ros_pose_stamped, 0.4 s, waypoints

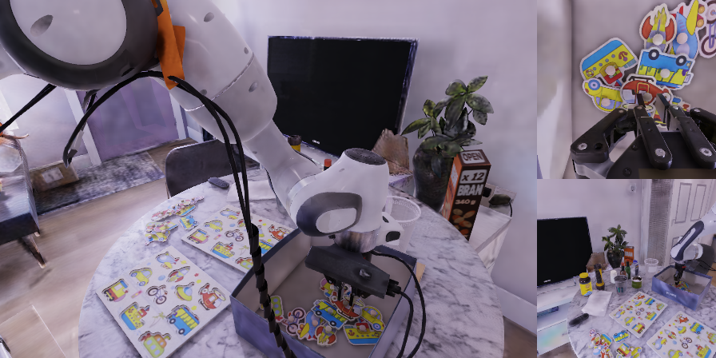R 591 -234 40, -1 2 -100, -11 99 3, 23. Camera 147 -421 599, 66 58 -48, 64 -77 -6
pose: {position: {x: 0.5908, y: -0.2341, z: 0.0402}, orientation: {x: 0.057, y: -0.998, z: -0.013, w: 0.005}}
gripper: {position: 0.0225}

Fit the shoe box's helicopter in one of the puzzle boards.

pose: {position: {x: 0.5894, y: -0.2338, z: 0.0276}, orientation: {x: 0.054, y: -0.998, z: -0.009, w: -0.002}}
